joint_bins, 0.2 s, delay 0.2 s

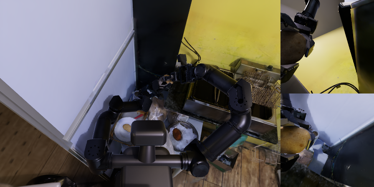R joints 40 -139 -42 -90 -157 45 -13, 533 -158 515, 41 44 -80, 27 -90 -35, 62. L joints -74 2 -115 -58 -52 60 52, 532 -160 517, 14 -76 63, 99 11 -10, 72. Camera -170 27 1415, 55 0 -84, 1 -100 0

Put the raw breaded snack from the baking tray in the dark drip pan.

128 128 128 128 128 128 128 125 128 128 128 128 128 128 128 161
